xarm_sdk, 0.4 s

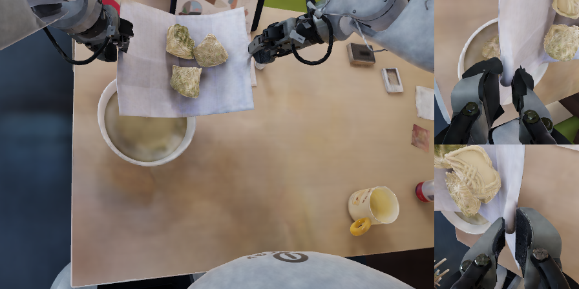R 520 -129 228, 9 49 -87, 12 -87 -48, 8. L 498 137 235, 16 -46 -87, 0 -88 47, 8. Camera 158 205 836, 24 -35 -90, -9 -94 34
right.set_servo_cartesian([520.5, -128.9, 227.9, -151.0, -8.0, 3.6])
right.set_gripper_position(57)
left.set_servo_cartesian([498.1, 136.6, 235.0, 151.7, -8.1, 4.1])
left.set_gripper_position(56)

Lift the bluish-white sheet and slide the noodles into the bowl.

right.set_servo_cartesian([512.7, -106.8, 228.3, -150.4, -10.2, 2.5])
right.set_gripper_position(0)
left.set_servo_cartesian([498.8, 160.1, 232.9, 152.0, -10.4, 2.8])
left.set_gripper_position(0)
